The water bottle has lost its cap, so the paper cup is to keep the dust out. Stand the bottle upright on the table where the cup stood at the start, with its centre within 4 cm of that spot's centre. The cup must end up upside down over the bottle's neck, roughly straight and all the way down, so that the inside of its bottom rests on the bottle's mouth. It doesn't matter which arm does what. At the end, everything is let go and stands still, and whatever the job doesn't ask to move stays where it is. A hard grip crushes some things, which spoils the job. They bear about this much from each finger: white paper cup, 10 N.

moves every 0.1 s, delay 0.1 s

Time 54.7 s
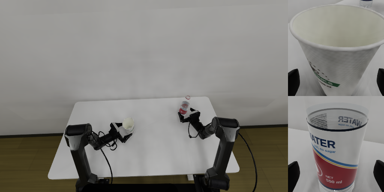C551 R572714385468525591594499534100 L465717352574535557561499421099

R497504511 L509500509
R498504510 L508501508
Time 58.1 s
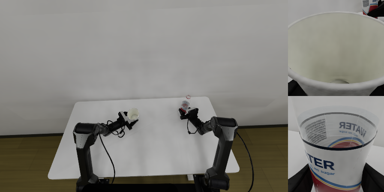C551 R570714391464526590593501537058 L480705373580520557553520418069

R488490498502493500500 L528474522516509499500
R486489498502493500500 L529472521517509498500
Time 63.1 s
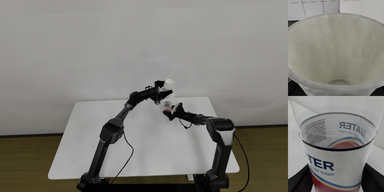C551 R534704382426535557562504578057 L537642383594466507493500600069

R492464501510496505500
R492464502510497505500
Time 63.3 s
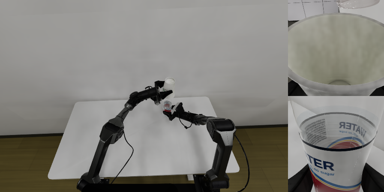C551 R534704382426535557562504578057 L537642383594466507493500600069

R492464502510497506500
R492464502510497506500
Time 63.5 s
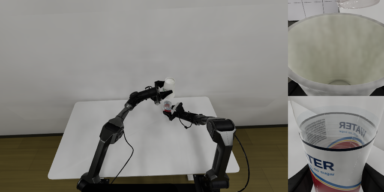C551 R534703382426534557562504578057 L537642383594466507493500600069

R493468502509497505500
R494476501507497505500
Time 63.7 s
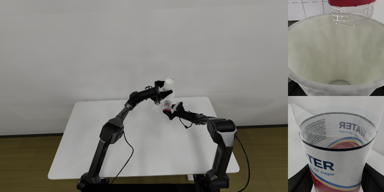C551 R534700382425532558561503579057 L537641383594466507493500600069

R496486501504499503500
R498495500
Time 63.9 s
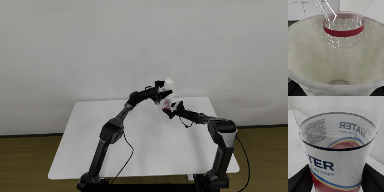C551 R532696382423527557560501580057 L537641383594466507493500600069

hold
hold
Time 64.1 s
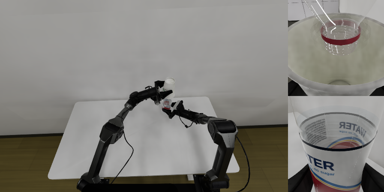C551 R532695382422526558560501580057 L537641383594466507493500600069

hold
hold
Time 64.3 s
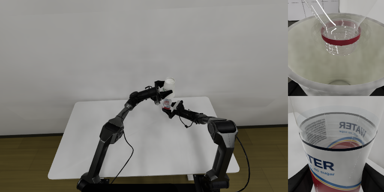C551 R532695383423526558560501580057 L537641383594466507493500600069

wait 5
R498491498
R496480497
R495466497
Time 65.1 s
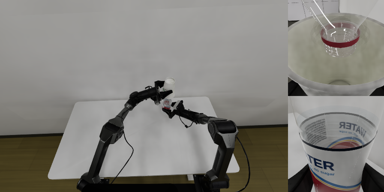C551 R532693383423526558560500580057 L537641383594466507493500600069

R496458496
R497458497
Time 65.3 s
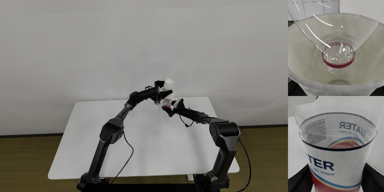C551 R531687382423525559561501580057 L537641383594466507493500600069

R499459500
R500468501
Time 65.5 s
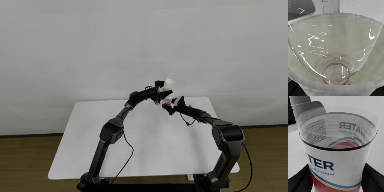C551 R531680381422525558560501580057 L537641383594466507493500600069

R501476502
R501487503
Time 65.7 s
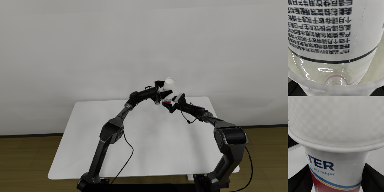C551 R530674381422524558560501580057 L537641383594466507493500600069

R502495503
R502499504
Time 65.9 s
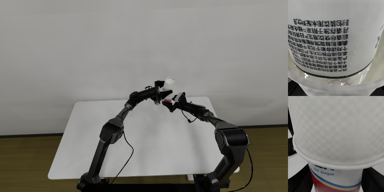C551 R530672381422525557559502580057 L537641383594466507493500600069

R502500504
R502499504
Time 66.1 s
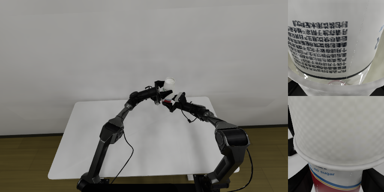C551 R530672381422525557559502581057 L537641383594466507493500600069

R502499504
R502499504
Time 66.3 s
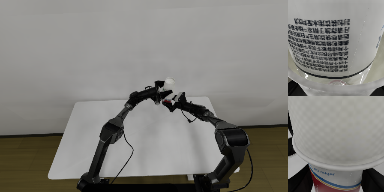C551 R530672381422525557560501580057 L537641383594466507493500600069

R501499502
hold
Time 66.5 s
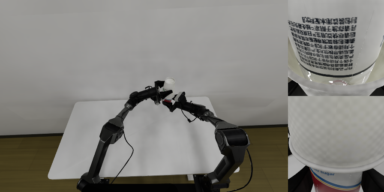C551 R531672382423526558560501580057 L537641383594466507493500600069

hold
hold
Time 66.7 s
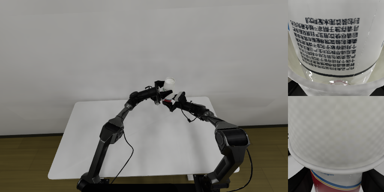C551 R531672382423526558560501580057 L537641383594466507493500600069

L500500500500500500530
L500500501500500501530
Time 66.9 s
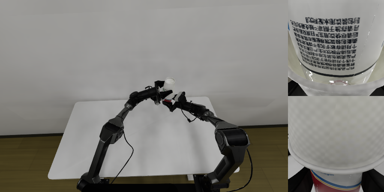C551 R531672382423526558560501580057 L537641383594466507493500600075

L500500500500500501518
hold
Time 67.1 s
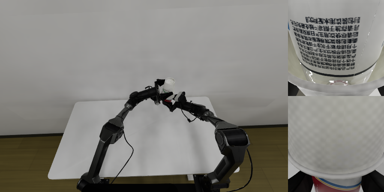C551 R531672382423526558560501580057 L537641383594466507493500600097

hold
hold
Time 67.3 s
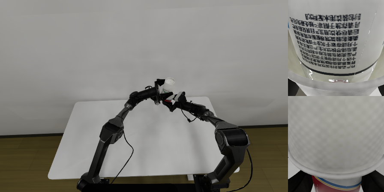C551 R531672382423526558560501580057 L537641383594466507493500600098

hold
L487494501498498499500
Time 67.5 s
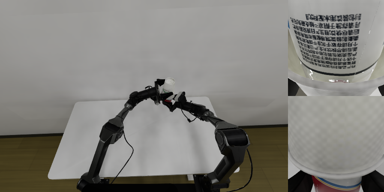C551 R531672382423526558560500580057 L537641383594466507493500600098

L473487501496496498500
L468484501496495498500
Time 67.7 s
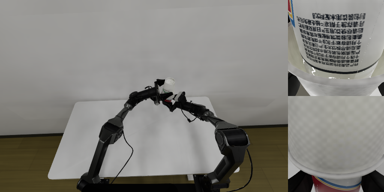C551 R531672382423526558560500580057 L536641382594467508492502600098

L463479503497494496500
L462478504497494496500
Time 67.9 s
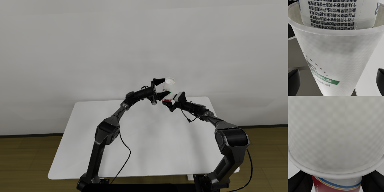C551 R531672382423526558560500580057 L530638383594467512489504599098

L460477504496494496500
L472484503497496496500
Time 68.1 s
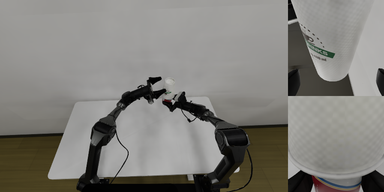C551 R531672382423526558560500580057 L524635384593467516485506599098

R493502498 L471483505497496496500
R486505495 L469483508496495496500
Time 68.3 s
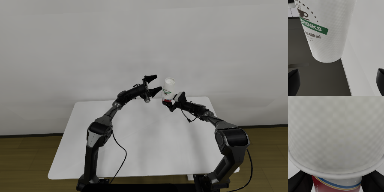C551 R531672382423526558560500580057 L519632384592466519482507598098

R480507493 L464481510495494496500
R485506495 L472484508496496496500
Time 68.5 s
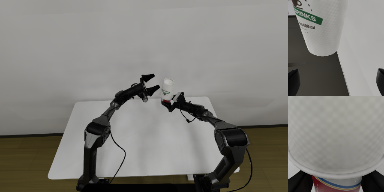C551 R528672381423526558560500580057 L514629385591465523479509597098

R481508493 L472485512496495496500
R476511491 L470485516495494496500
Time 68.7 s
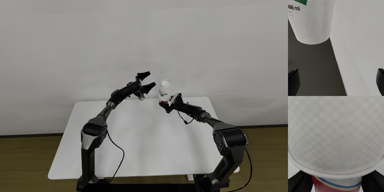C551 R524673380422526557559500581057 L508626387589464527476511596098

R469514489 L467483519493493496500
R476511491 L474486515495495497500
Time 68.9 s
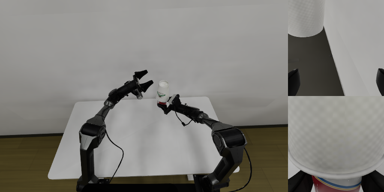C551 R520675378423526558560500580057 L504624389588463530473513595098

R475513491 L474486518495494497500
R471516490 L473484522495494496500
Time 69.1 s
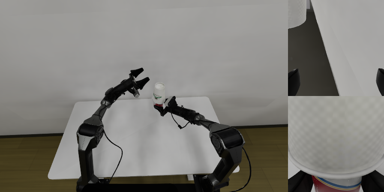C551 R515675376422526557559499581057 L499622392587463534470516594098

R467521489 L470481525494493496500
R474519491 L478486519496495497500
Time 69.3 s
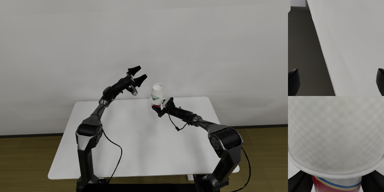C551 R511676375423525558560499580057 L495619395585463538467519592098

R473521491 L480492520496495498500
R470522490499501501500 L483496522495496499500
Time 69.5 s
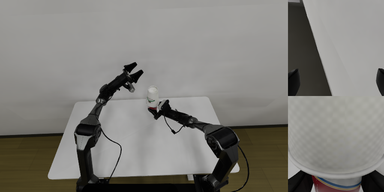C551 R505679372423526558560499580057 L490615398582461542464521591098

R466524489 L483497526494495498500
R474520490 L488501521495497499500
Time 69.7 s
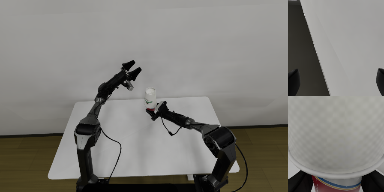C551 R501681371423525559561499580057 L488613400581461544462522590098

R474520490 L492505514497498499500
R471521489 L498508508
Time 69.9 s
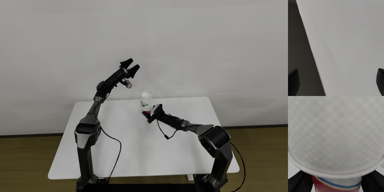C551 R495684369423525558560500580057 L485611403580461546460524589098

R466523489 L500508505
R473517491 L501507504
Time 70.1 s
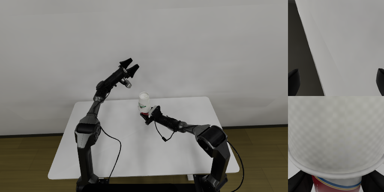C551 R492687367424526559561500579057 L485612404580461547460525588098

R472516492 L501507504
R470516492 L501506504
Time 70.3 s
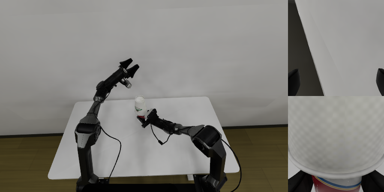C551 R486691364423528558560500580057 L485612404580462547460525588098

R466520492 L500503502
R474514493
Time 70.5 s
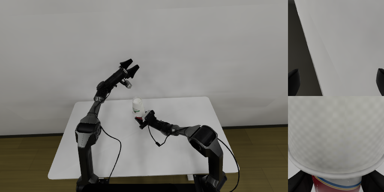C551 R482694363424528559561500579057 L485614405580462547460526588098

R473515492503499502500
R472517493503500503500
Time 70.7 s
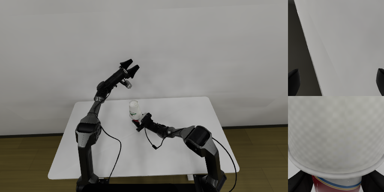C551 R478698361424530558561500579057 L485614405580462547460526588098

R470519494503500503500
R476515494503500502500
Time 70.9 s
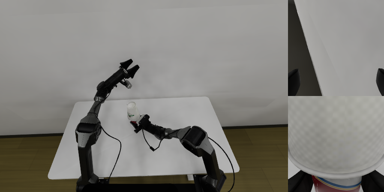C551 R474701360424529558561501579057 L485614405580462547460526588098

R481514495503499502500
R485513498504500503500
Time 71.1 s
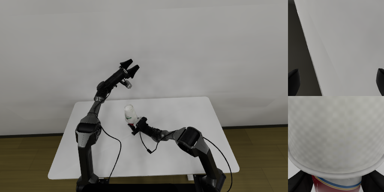C551 R470705358424530558561501579057 L485614405580462547460526588098

R487512499504500503500
R489511499504500502500
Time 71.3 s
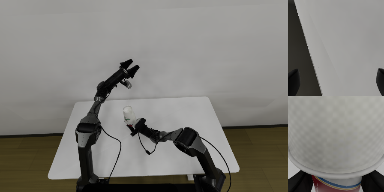C551 R468708358424529558561501579057 L485614405580462547460526588098

R490509498503499502500
R493503500503499502500
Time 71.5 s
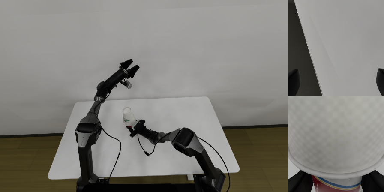C551 R467711357425529559561500579057 L485614405580462547460526588098

R495501500503499503500
R496501501503499503500
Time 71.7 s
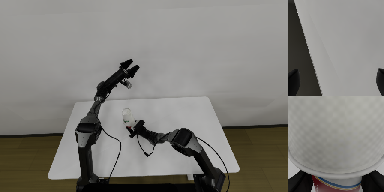C551 R466712357424530558561500579057 L485614405580462547460526588098

R496503501503500503500
R495505500503500502500
